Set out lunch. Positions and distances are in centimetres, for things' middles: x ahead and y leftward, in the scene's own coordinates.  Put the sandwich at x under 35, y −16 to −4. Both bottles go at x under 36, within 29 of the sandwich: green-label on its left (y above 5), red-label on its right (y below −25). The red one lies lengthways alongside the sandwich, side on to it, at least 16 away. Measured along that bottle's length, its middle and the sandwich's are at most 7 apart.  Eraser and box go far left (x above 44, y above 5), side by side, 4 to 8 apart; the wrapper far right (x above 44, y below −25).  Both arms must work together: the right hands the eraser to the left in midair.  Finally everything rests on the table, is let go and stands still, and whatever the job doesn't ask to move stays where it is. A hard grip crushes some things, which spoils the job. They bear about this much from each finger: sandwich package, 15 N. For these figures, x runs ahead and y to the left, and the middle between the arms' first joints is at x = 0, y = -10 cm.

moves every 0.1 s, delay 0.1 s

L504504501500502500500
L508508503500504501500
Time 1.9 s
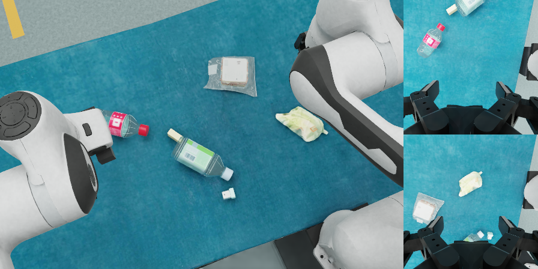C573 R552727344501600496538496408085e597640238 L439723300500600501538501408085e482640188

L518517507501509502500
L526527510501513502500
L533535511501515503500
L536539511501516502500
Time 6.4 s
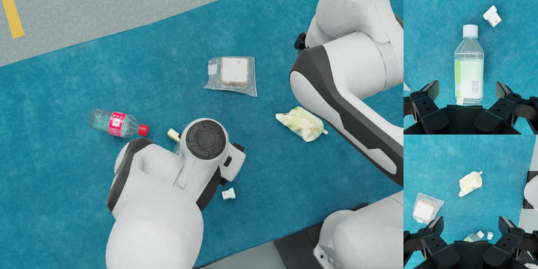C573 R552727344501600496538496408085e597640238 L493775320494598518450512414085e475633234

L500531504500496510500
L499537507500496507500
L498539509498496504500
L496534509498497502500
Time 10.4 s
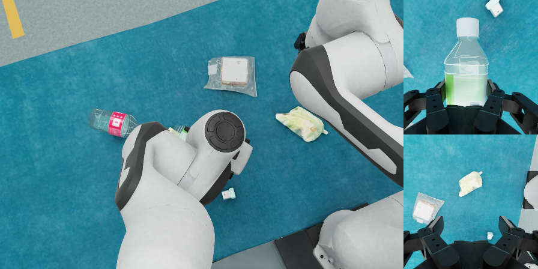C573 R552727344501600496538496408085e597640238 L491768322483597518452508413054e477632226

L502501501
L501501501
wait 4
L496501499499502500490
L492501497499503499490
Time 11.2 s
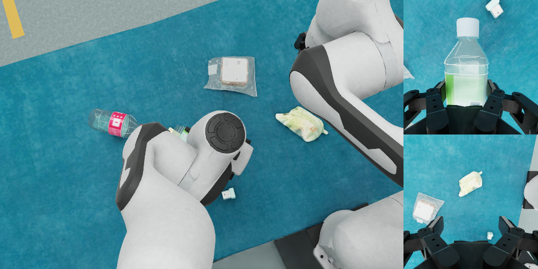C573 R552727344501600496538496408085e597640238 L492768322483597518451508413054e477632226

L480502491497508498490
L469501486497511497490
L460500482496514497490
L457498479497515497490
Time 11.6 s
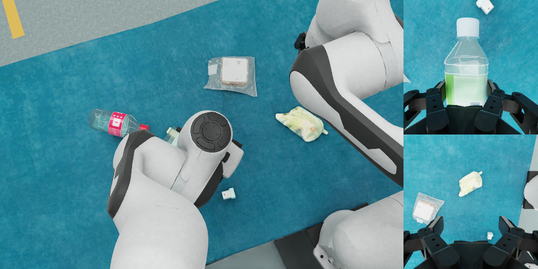C573 R552727344501600496538496408085e597640238 L487769320487598516445506417054e476632226

L458497477497516498490
L460496477497517498490
L461496477497517498490
L462497477496517497490
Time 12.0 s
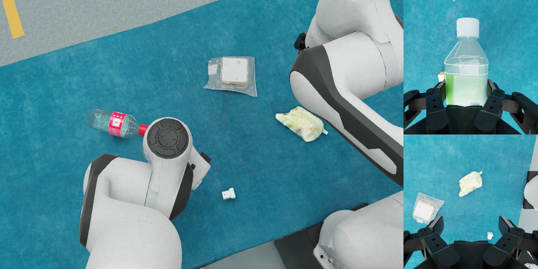C573 R552727344501600496538496408085e597640238 L473770315492599513433504426054e473632221

L463499476496517497490
L463502475495517497490
L466508476494517498490
L468513477493517498490
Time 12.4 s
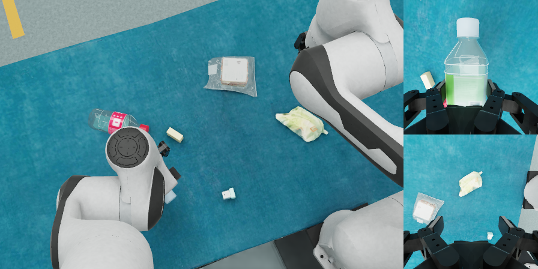C573 R552727344501600496538496408085e597640238 L461771309496599510421504438054e469632218

L473522480493518498490
L476530483492518499490
L484526489494513500490
L490530494495511500490
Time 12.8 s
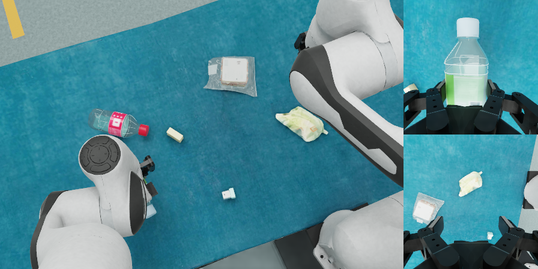C573 R552727344501600496538496408085e597640238 L453776303500600505412503452054e466632220

L494530498496510500490
L494529500496509500490
L495523502496507500490
L495520504497504501490
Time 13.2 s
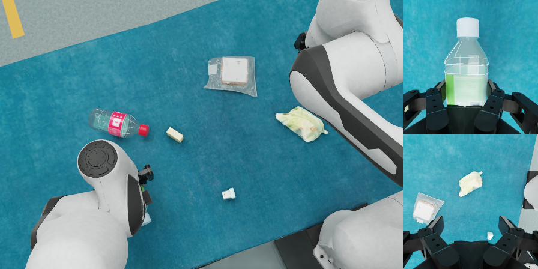C573 R552727344501600496538496408085e597640238 L451783301501600502408501460054e464632229

L496518506498503501490
L496516506
L497515505
L497512505
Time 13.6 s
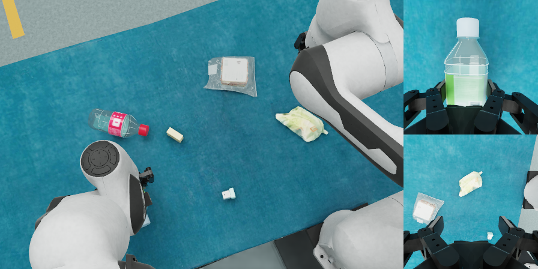C573 R552727344501600496538496408085e597640238 L451787301500600501407500463054e464633236

L497512505
L497512505
L497512505
L497510505
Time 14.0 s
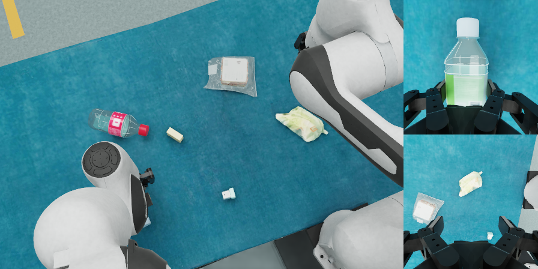C573 R552727344501600496538496408085e597640238 L451790301500600501407500463054e464634240

L497507505
L497505505
L498504505
L498504505
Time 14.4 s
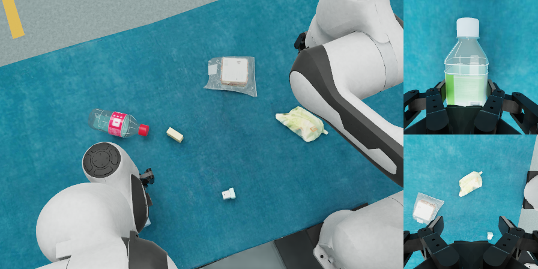C573 R552727344501600496538496408085e597640238 L450791301500600500407500463054e464634242

L498503505
L498503504
L498503502
L499503500
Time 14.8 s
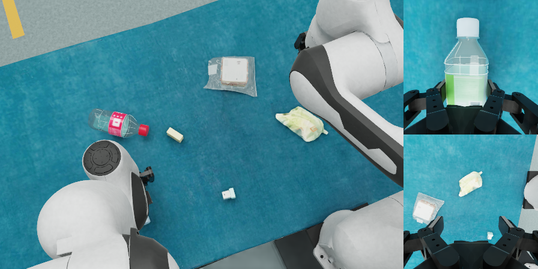C573 R552727344501600496538496408085e597640238 L450791302500600501407500463055e464635243

L499503498
L499503498
L499503498
L499503498
L499503498
L499503498
L499503498
L499503497
R498503504500498500460 L499503497499499500530
R495507507500496500460 L499503497499499500530
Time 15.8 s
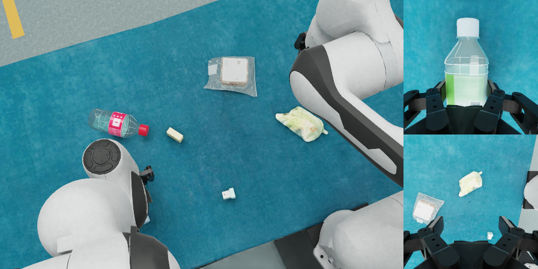C573 R552727344501600496538496408083e597640238 L450792303500600501407500464055e464635244

R489515516500491500460 L499503497499499500530
R483523524501486500460 L500501499500500500522
R479529530500483500469 L500492502501500500514
R477533533500481499478 L501484503
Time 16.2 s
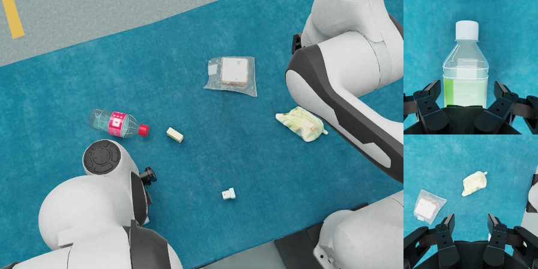C573 R550730347500600497545498411047e596638242 L450793302500600499407499463082e464635245

R478532535499481499488 L501469502
R479531535499481499500 L502456500
R483524530499485499500 L502455498
R483524530500485499500 L511455496501494500467
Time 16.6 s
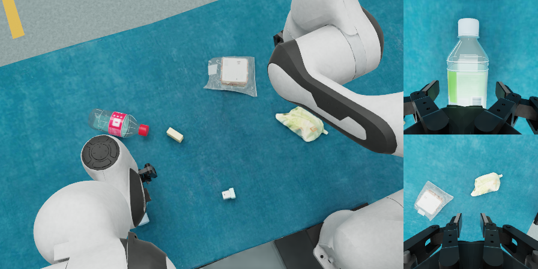C573 R544739355501600497559498420030e591634255 L450788303500600499407500464085e464634240

R481525532501483500500 L521458493501488500467
R479528535501481500500 L533467491500481500471
R478531536500481500500 L542476489500477501480
R478533538500480499500 L547484487500474501489
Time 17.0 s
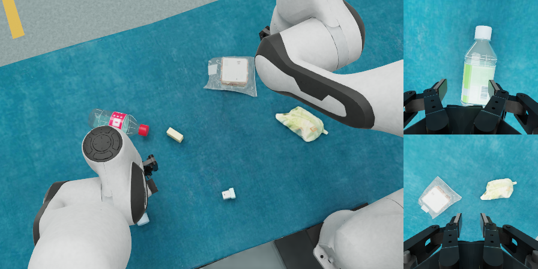C573 R539745363500600498571499430030e586632266 L455779305501600500412501453058e465632228

R477535539500480499500 L549490486500472501500
R477535539500480499500 L548492486500471501500
R476535539500480499500 L547493487499471501500
R476535539501480500500 L545493488499471501500
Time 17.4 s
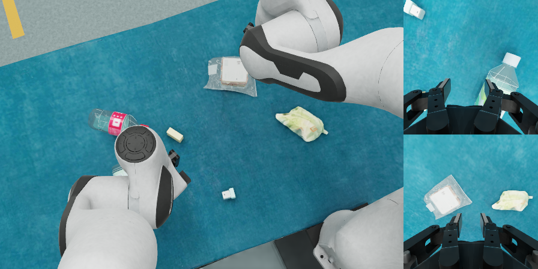C573 R533754372500600498583499444030e579633280 L470777304501600500427501431052e468632224

R476534539501480500500 L544493488500470501500
R476534539501480500500 L543493489500470501500
R476534538500480500500 L543493491500470501500
R475534538500481500500 L542493492500470501500
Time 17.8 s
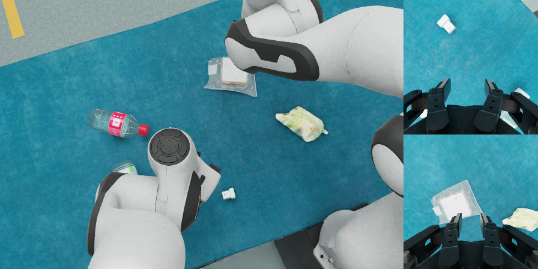C573 R527762381501600499592499461030e572636292 L485777302501600500450500414052e471632223

R475535537500481501500 L542493494500471501500
R477530532500484501500 L542496495500471501500
R480525526500487501500 L543499495499470502500
R486516518500492501500 L540507496499471501500
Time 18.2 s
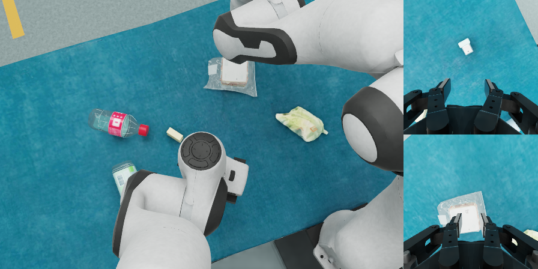C573 R522770390501600499597499478030e566641303 L498776301501600501476501403052e474632223

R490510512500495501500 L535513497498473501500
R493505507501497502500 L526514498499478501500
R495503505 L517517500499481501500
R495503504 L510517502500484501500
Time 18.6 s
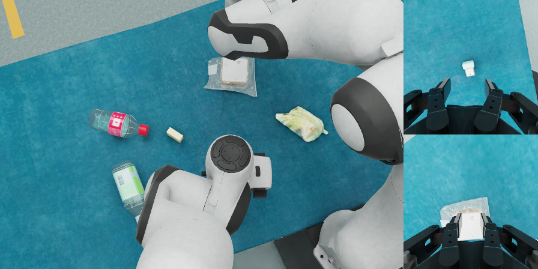C573 R520773393501600499598499482030e564643307 L510779299501600500501500400052e477633228

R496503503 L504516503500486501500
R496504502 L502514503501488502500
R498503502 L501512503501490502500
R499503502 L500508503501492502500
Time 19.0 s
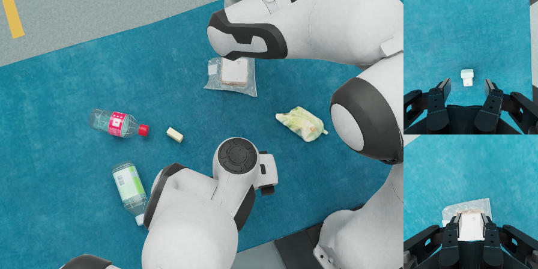C573 R519773393500600500599500483030e564643307 L513784299501600499514499401052e478634235

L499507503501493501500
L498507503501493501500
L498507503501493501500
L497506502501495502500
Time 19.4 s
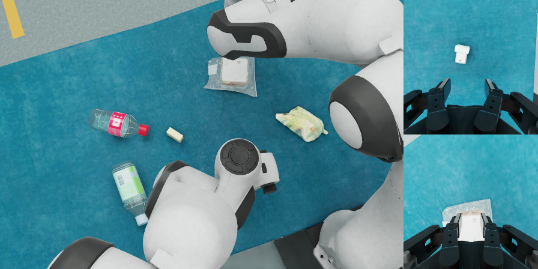C573 R519774394500600500599500483030e564643308 L513787299501600499520498402052e479634240

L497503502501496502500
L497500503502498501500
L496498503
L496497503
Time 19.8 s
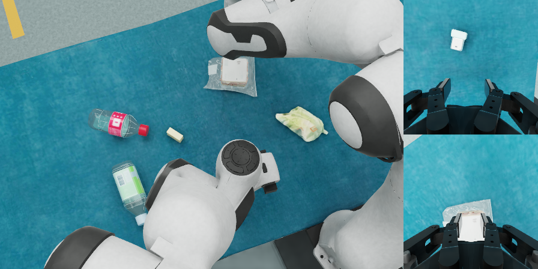C573 R519774394500600500599500484030e564644308 L514789299501600498523498403052e479635243

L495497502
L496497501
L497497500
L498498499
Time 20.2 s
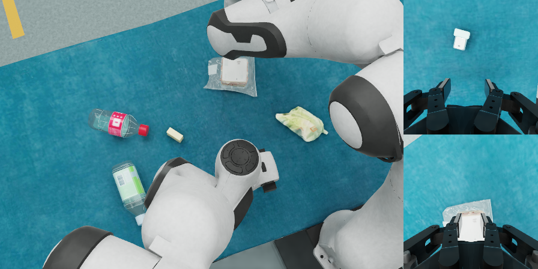C573 R519774394500600500599500484030e564644308 L513789300501600499524499403052e478635243

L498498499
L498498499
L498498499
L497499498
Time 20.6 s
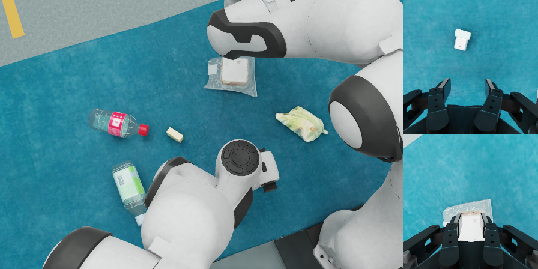C573 R519774394500600500599500484030e564644308 L513789300501600500524500403052e478635243

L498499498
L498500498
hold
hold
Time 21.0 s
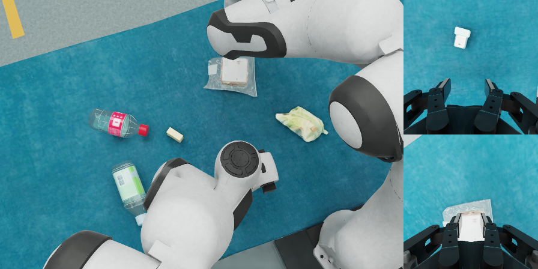C573 R519774394500600500599500484030e564644308 L513788299500600500524500403052e478635242

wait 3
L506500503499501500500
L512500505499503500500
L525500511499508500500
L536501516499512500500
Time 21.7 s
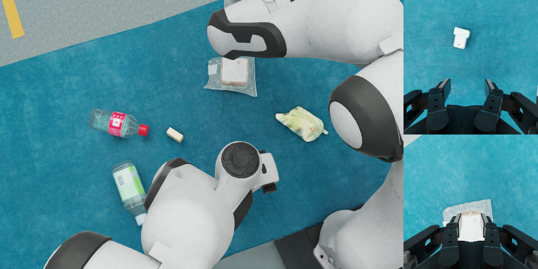C573 R519774394500600500599500484030e564644308 L513788300500600501522501402052e479635242

L543504518498513500500
L543507517497512500500
L538510515496510500500
L529515512496508501500
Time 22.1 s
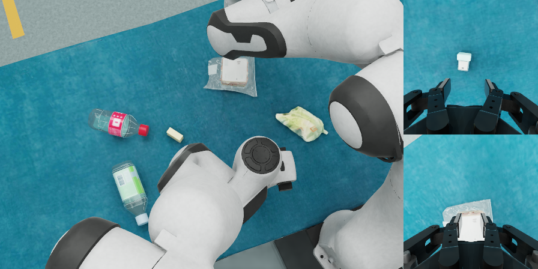C573 R519774394500600500599500484030e564644308 L524787304501600504509504400052e480636246

L520519509496505501500
L513520508496503502500
L509520507496502501500
L508518507497502501500
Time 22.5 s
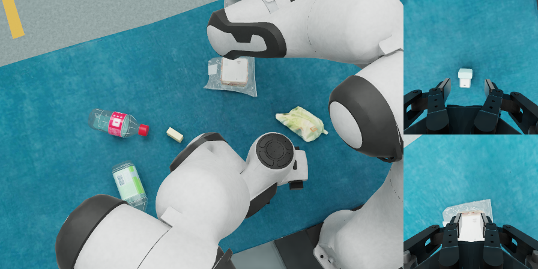C573 R519774394500600500599500484030e564644308 L530790305501600503503503400052e481639252

L506517507497501501500
L505516506
L504517506
L503515506
